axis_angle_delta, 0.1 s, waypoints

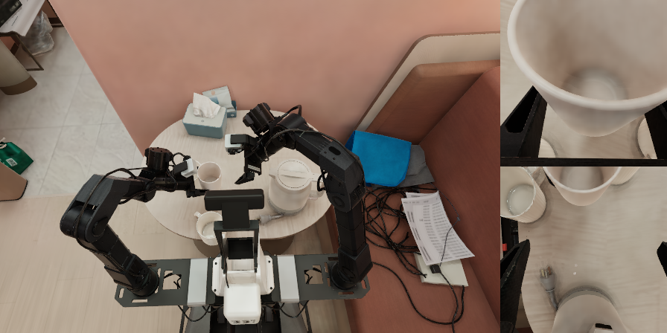R 274 4 250, 5 59 -81, 100 -3 4, 100. L 267 106 164, 19 -88 -44, -98 -20 -4, 71. Camera -162 -13 963, 52 -2 -86, -3 -100 0

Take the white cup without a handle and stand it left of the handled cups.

right position: 0.0 -2.2 1.2; rotation: -0.58 0.66 -0.48 1.0; gripper: 10.1
left position: -0.7 2.9 -0.8; rotation: 0.63 -0.22 0.74 1.2; gripper: 5.7
